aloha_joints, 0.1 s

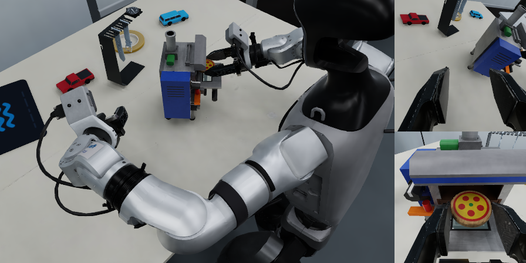R joints -26 -46 8 -36 60 48 -7, 322 -65 157, 75 59 -31, 62 -79 0, 47. L joints -45 95 -29 13 -90 38 -48, 330 225 214, 59 -70 -41, -58 -72 38, 44. Camera -78 437 711, 40 -46 -79, -75 -66 0
[-0.786, 1.661, -0.503, 0.234, -1.569, 0.662, -0.835, 0.55, -0.453, -0.799, 0.142, -0.631, 1.039, 0.831, -0.115, 0.59]

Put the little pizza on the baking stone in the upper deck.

[-0.786, 1.661, -0.503, 0.234, -1.569, 0.662, -0.835, 0.56, -0.486, -0.780, 0.172, -0.607, 1.031, 0.845, -0.135, 0.05]
